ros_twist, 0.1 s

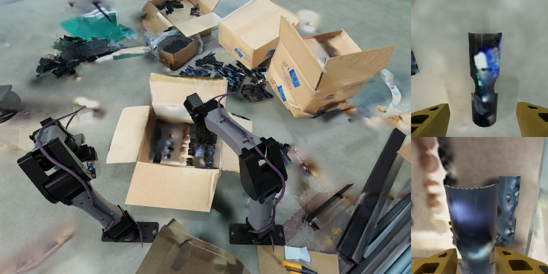R 324 -21 123, 13 8 -99, -8 -99 -9, 31. L 255 459 53, 3 4 -100, 38 -93 -2, 57. Camera -90 -34 869, 51 0 -86, 2 -100 1

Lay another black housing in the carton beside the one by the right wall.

right_twist: {linear: {x: 0.011, y: 0.018, z: -0.208}, angular: {x: -0.11, y: 0.19, z: -0.04}}
right_gripper: {position: 0.020}
left_twist: {linear: {x: 0.003, y: 0.004, z: -0.032}, angular: {x: -0.04, y: 0.02, z: 0.01}}
left_gripper: {position: 0.058}
